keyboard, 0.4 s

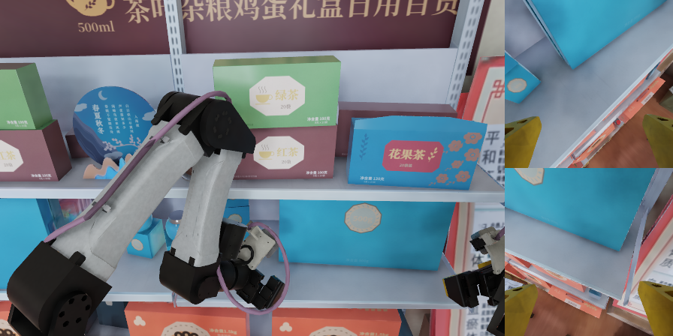R 422 549 537, -31 54 78, 93 0 37, 94. L -2 555 567, 47 60 65, 72 17 -67, 94. Camera 364, -1 47 88, 100 3 0

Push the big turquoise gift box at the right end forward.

R> d9 f19 w20 i4 q1 j1 L> d15 f20 w23 i2 e2 l1
